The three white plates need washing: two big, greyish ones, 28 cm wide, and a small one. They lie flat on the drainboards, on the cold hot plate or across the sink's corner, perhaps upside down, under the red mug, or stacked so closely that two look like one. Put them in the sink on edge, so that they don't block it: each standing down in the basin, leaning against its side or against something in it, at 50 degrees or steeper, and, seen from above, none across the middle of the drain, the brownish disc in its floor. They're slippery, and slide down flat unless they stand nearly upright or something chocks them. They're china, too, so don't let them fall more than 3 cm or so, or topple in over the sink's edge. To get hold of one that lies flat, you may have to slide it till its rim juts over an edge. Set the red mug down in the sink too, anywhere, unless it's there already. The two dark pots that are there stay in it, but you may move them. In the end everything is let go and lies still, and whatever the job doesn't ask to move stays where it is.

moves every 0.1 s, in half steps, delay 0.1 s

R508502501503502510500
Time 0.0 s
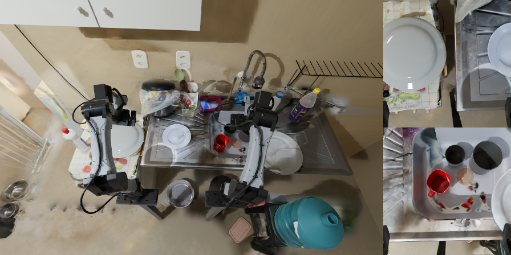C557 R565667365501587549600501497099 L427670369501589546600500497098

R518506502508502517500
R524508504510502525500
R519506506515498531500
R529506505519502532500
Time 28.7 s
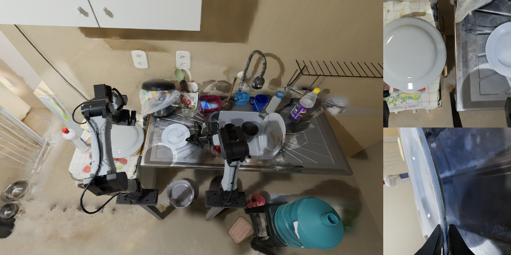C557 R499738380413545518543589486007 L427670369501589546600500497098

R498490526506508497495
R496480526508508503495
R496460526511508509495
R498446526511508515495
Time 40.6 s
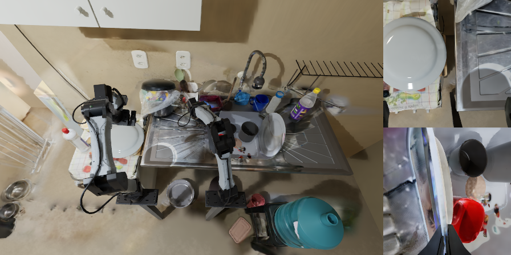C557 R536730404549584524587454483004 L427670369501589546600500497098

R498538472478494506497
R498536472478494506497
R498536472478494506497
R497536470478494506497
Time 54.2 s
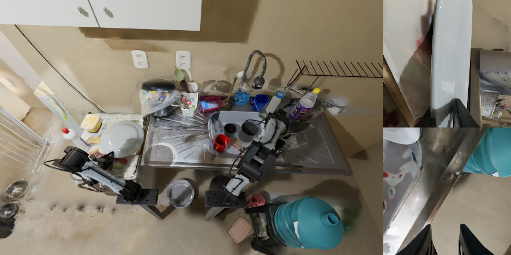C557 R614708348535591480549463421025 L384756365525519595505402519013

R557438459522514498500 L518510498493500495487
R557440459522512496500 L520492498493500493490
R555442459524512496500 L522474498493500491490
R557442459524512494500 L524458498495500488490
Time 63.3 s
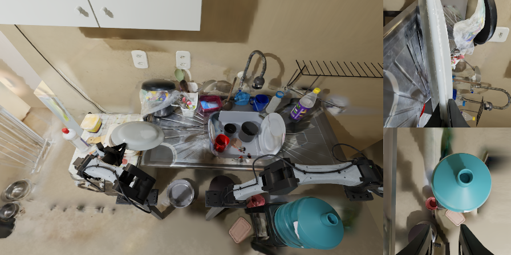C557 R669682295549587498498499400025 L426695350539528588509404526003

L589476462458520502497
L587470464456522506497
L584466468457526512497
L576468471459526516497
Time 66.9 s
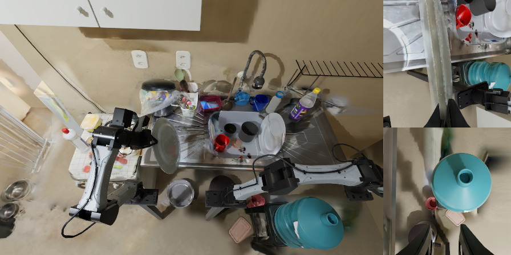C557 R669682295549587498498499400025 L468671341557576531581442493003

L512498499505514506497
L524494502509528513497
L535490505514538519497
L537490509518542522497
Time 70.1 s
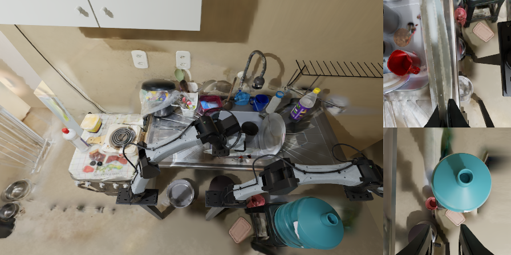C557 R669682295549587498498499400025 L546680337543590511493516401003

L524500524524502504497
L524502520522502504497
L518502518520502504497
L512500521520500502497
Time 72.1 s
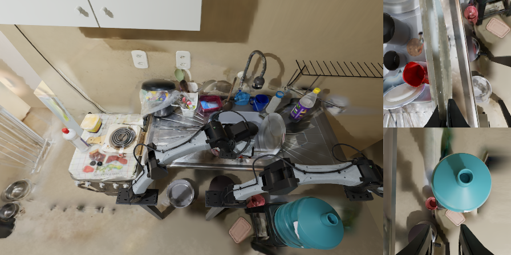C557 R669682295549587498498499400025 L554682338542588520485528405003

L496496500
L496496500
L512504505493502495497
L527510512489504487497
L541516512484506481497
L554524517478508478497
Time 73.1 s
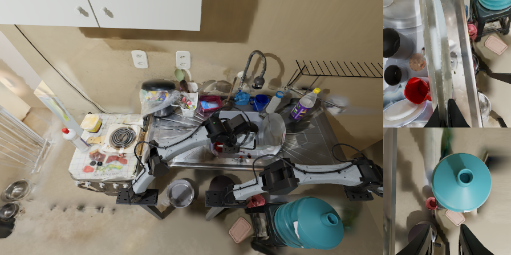C557 R669682295549587498498499400025 L561684345553584514488523403003

L534586521470508497497
L532586519468510497497
L528586520468508497497
L521584514466508497497
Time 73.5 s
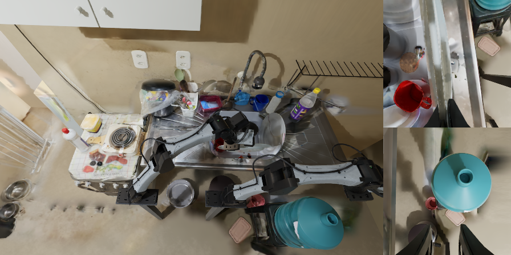C557 R669682295549587498498499400025 L564695351551586507489515402003

L519574506468508497497
L516558499470510497497
L517546492474510496497
L517538490475510494497
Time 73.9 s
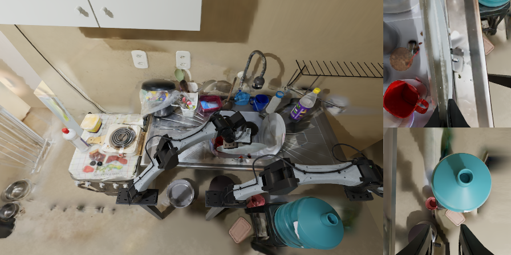C557 R669682295549587498498499400025 L565706356549587501490507401003

L513526489477508494497
L511520489477508494497
L511518491479506492497
L511520491479506494497
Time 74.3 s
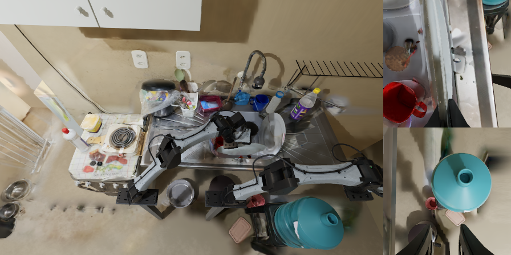C557 R669682295549587498498499400025 L566710358548588499490505401003

L507524487478506496497
L507528485478508496497
L506524481478508496497
L506516479478508496497
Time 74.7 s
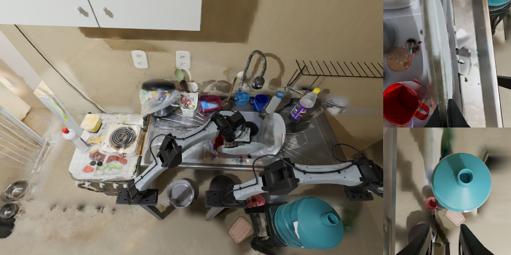C557 R669682295549587498498499400025 L566711360548588499491504400003

L506512477480508496497
L506510477480508496497
L502510476480508496497
L502512476480508496497
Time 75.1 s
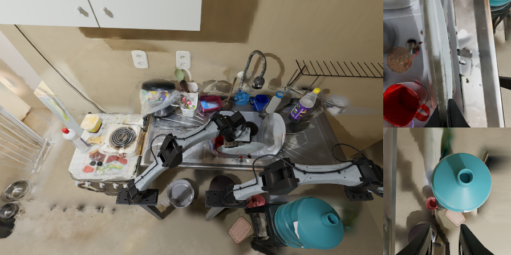C557 R669682295549587498498499400025 L567712360549587499491504400003

L502512476480508496497
L502512476482508498497
L500510478486506499497
L500506480490504499497
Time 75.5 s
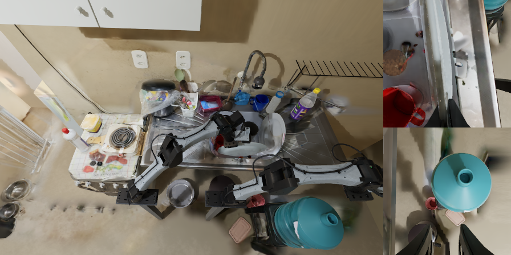C557 R669682295549587498498499400025 L567713359550586494490499401003

L499498484492504499497
L497498488
L495498492
L494500497
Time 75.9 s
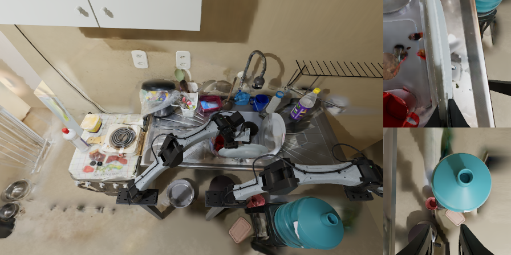C557 R669682295549587498498499400025 L568713358551585490488496401003

L494500499
L494500499
L496500500
hold
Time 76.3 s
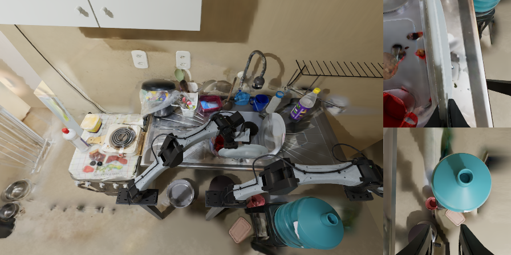C557 R669682295549587498498499400025 L568713357551585489487495401003

hold
hold
hold
L502502502502498498497
L508506503504498496497
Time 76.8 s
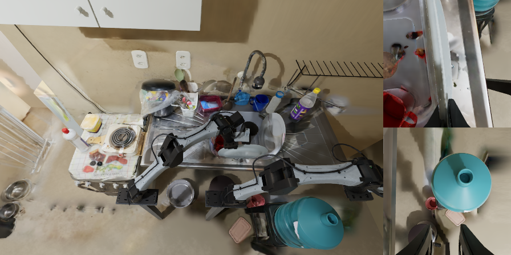C557 R669682295549587498498499400025 L567714357550586489487494401003

L510504503506498495497
L512490505507498491497
L512490503507498491497
L510490499505498493497
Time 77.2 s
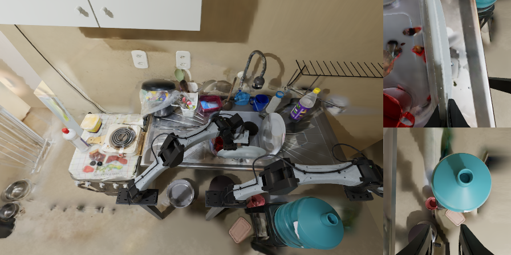C557 R669682295549587498498499400025 L567718357549586488487494401003

L500500500500500500497
hold
hold
hold
L500498500500500500540
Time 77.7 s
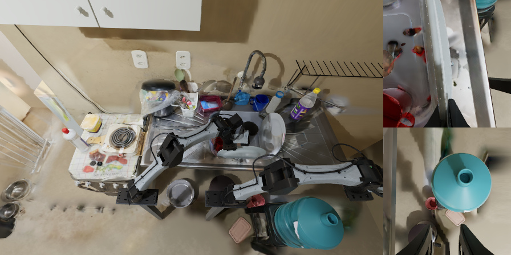C557 R669682295549587498498499400025 L567718357550586488487494401003

L500498500500500500540
L494500501500498502538
L484508501501496508514
L464490501499498512507
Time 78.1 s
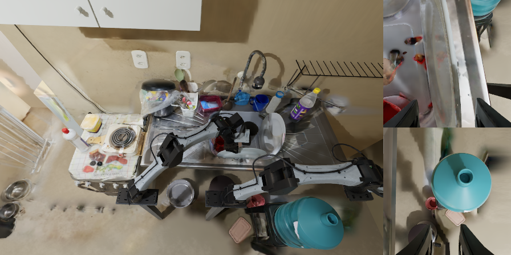C557 R669682295549587498498499400025 L569715357553584487485494401048

L446470501497498514500
L430450520501492508500
L419436535504486504500
L410452546504480502500
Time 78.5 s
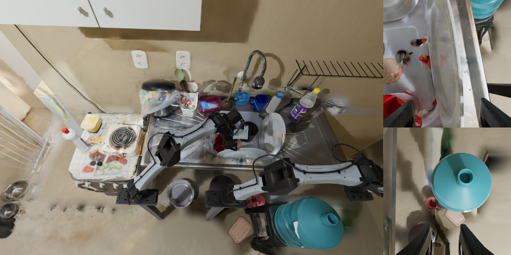C557 R669682295549587498498499400025 L567709359555582489486496401054

L410482550502478504500
L420514547501480506500
L424530549501480506500
L424530547502480504500
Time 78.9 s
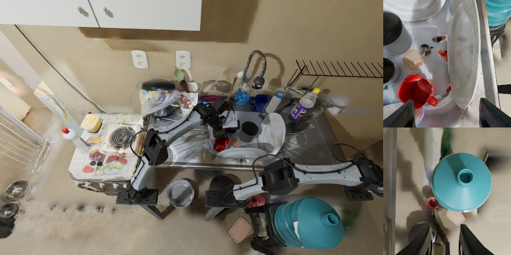C557 R669682295549587498498499400025 L553696368562578499497501400054

L424522545504480502500
L422510547506480499500
L422508547508480497500
L422514545506480499500
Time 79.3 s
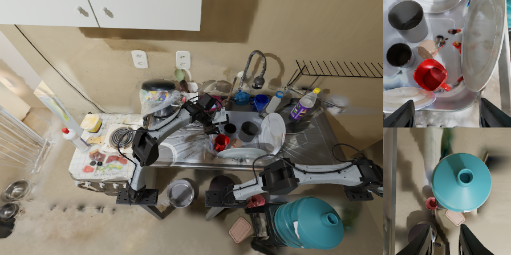C557 R669682295549587498498499400025 L541694376565576508507504400054

L421520541506480499500
L421520541506480497500
L423524537506482499500
L446524527504486502500
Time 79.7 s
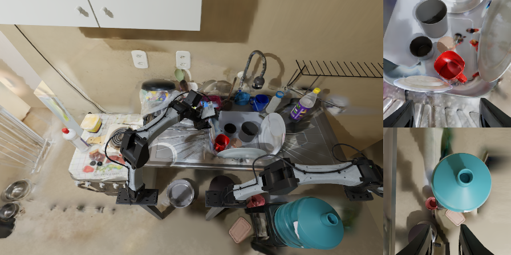C557 R669682295549587498498499400025 L529691384568571518518508402054

L453530518500488504500
L457540510497490506500
L452546506493488509500
L453544508493488509500
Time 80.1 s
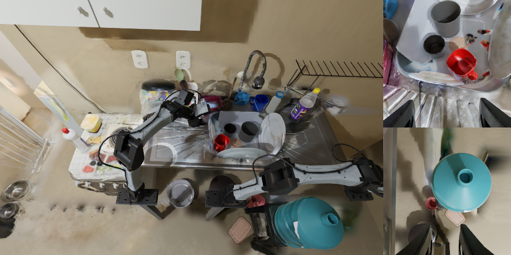C557 R669682295549587498498499400025 L522690388569568524523511403054

L460542504495490509500
L466542501493492509500
L468542499493492511500
L470542501493492511500
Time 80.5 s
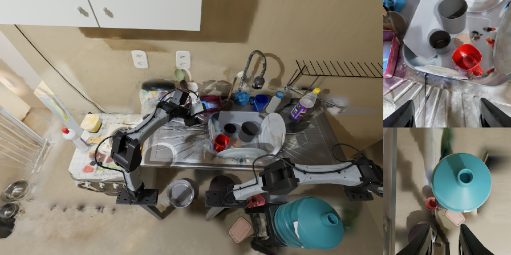C557 R669682295549587498498499400025 L517690389569568527527511404054

L470544499493492511500
L468546499491492511500
L474544496491492511500
L480544496491494511500
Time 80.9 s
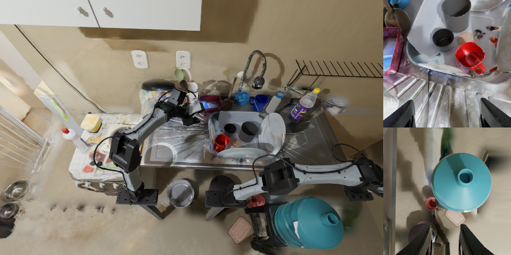C557 R669682295549587498498499400025 L515690390568567529528512405054

L483544491491494511500
L485544493491494511500
L485544493491494511500
L485544493491496509500
L486538495493496509500
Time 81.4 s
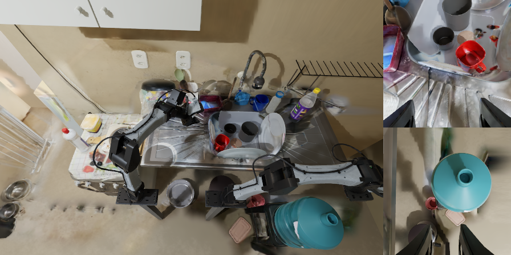C557 R669682295549587498498499400025 L514691390568568529529511405054

L488526499495496509500
L492514503499496506500
L492512505498496504500
L494510503
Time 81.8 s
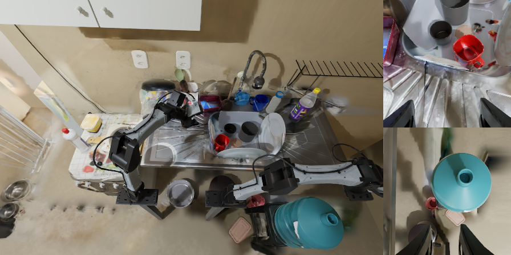C557 R669682295549587498498499400025 L513694389566570527529510405054

L496510500
L496508500
L498506498
L500506498
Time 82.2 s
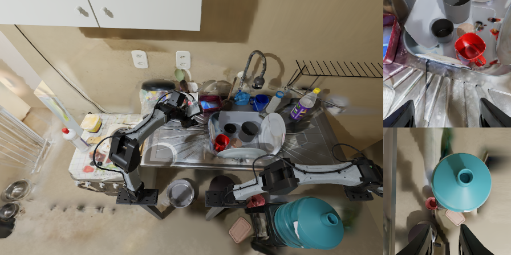C557 R669682295549587498498499400025 L512695390565571528530510405054

L500506498
L500504498
hold
hold
